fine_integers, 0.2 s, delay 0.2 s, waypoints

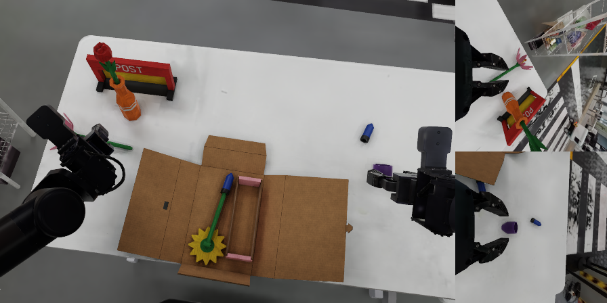R 464 -310 73, 48 2 -88, 5 -100 0, 61. L 467 387 101, 56 36 -75, 72 -66 22, 27. Camera 141 28 926, 37 4 -93, 12 -99 0
46356,-30958,7281,-30304,-834,-7823,6127,46666,38693,10051,-25691,-12653,-10777,2650

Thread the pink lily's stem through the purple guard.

46336,-30868,7284,-30267,-928,-7871,6156,47974,40363,10051,-24440,-16071,-7852,2770
